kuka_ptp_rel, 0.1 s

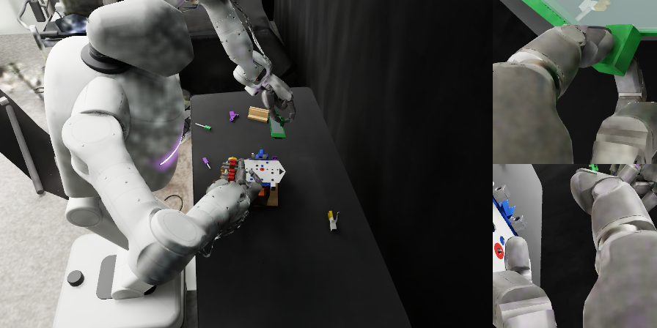R joints 96 -60 -37 114 -1 -12 -2, 346 -36 193, -9 99 -8, -47 3 88, 48, tips -51 -67 200, -48 -125 200, -24 -78 97, -5 -82 91, 16 -87 80. L joints 131 -20 -78 97 -13 -29 18, 499 133 232, 0 -48 -88, 99 11 -6, 8, tips -40 86 191, -41 103 192, -25 77 99, -5 79 94, 14 83 85. Camera 259 -829 1058, 8 68 -73, 99 -12 0

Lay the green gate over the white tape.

R: PTP_REL {A1 -0.45, A2 -0.08, A3 0.17, A4 0.35, A5 0.81, A6 -0.77, A7 0.46}
R: GRIP(49.5)
L: PTP_REL {A1 -0.18, A2 0.36, A3 0.25, A4 0.59, A5 -0.12, A6 -0.93, A7 -0.11}
L: GRIP(0.0)
